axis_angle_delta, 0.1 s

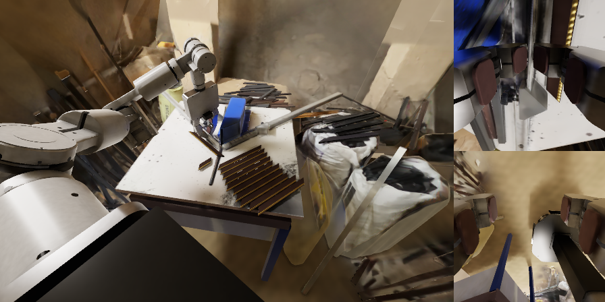R 360 -453 226, -4 -1 -100, -100 -5 4, 101. L 623 638 111, 19 10 -98, -96 25 -16, 18. Base. Head 39 41. Camera 46 37 725, 58 47 -66, 63 -77 0

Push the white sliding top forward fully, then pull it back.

left position: 2.4 1.4 0.0; rotation: 0.03 0.63 -0.78 0.1; gripper: 1.8
base: 0.0 0.0 0.0
head: -0.1 0.0
